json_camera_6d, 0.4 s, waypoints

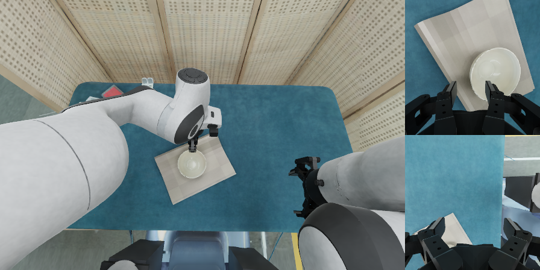R 238 147 432, -1 39 92, -6 92 -39, 85. L -37 32 663, -5 51 86, 0 86 -51, 43. Camera 759, 1 -37 -93
{"right": {"position": [0.238, 0.147, 0.432], "rotation": [0.998, 0.060, -0.013, -0.060, 0.919, -0.389], "gripper": 0.085}, "left": {"position": [-0.037, 0.032, 0.663], "rotation": [0.999, 0.025, 0.041, 0.000, 0.858, -0.513], "gripper": 0.043}}

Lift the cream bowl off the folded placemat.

{"right": {"position": [0.238, 0.147, 0.432], "rotation": [0.998, 0.060, -0.013, -0.060, 0.919, -0.389], "gripper": 0.085}, "left": {"position": [-0.035, 0.031, 0.670], "rotation": [0.998, 0.027, 0.056, 0.006, 0.860, -0.511], "gripper": 0.043}}
